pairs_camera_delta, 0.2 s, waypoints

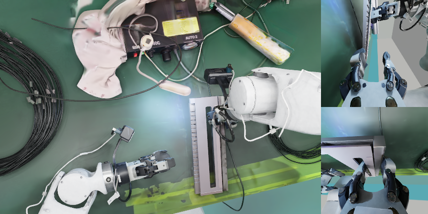R 164 37 810, -16 24 96, 98 -9 19, 40. L 23 145 759, 96 -23 16, 15 -8 -99, 47. Camera 853, 11 -15 -98

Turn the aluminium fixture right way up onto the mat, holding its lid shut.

R: position x=+9 y=-11 z=+31 rotation rx=-6.7 ry=+3.1 rz=+0.8 grip=-40 | L: position x=+3 y=+5 z=-2 rotation rx=-6.9 ry=+2.6 rz=-3.2 grip=+1
